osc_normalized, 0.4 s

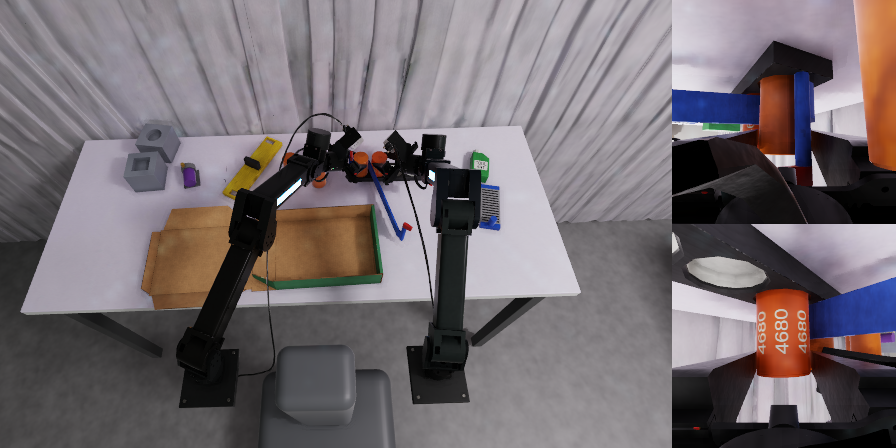R 600 -172 72, 53 72 -45, -79 61 2, 47. L 601 -108 70, 43 -75 -50, 87 50 0, 49. Camera -159 -43 1004, 50 1 -87, -1 -100 -2

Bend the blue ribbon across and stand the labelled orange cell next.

[-0.004, -0.029, 0.044, 0.006, -0.021, 0.009, -0.45, -0.014, 0.026, 0.044, -0.001, -0.005, 0.004, -0.67]
